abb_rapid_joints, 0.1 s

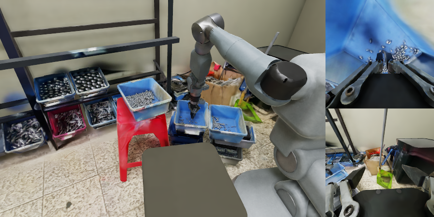R joints -100 61 70 135 41 -33 -24, 420 -320 523, 92 28 -28, 29 -96 0, 101. L joints 134 66 -42 -83 -85 19 25, 480 297 216, 0 0 -100, -93 -37 0, 6. Camera -426 630 984, 80 -11 -59, -14 -99 0
T_ROB_R: MoveAbsJ [-100.1,60.6,70.3,134.7,41.1,-33.4,-23.9], vmax, fine, tool0;
T_ROB_R: g_MoveTo 101.4;
T_ROB_L: MoveAbsJ [134.2,66.3,-42.4,-82.5,-84.6,19.1,25.1], vmax, fine, tool0;
T_ROB_L: g_MoveTo 6.4;

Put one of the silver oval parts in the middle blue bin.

T_ROB_L: MoveAbsJ [136.4,66.5,-42.9,-81.0,-84.7,18.5,24.2], vmax, fine, tool0;
T_ROB_L: g_MoveTo 22.0;
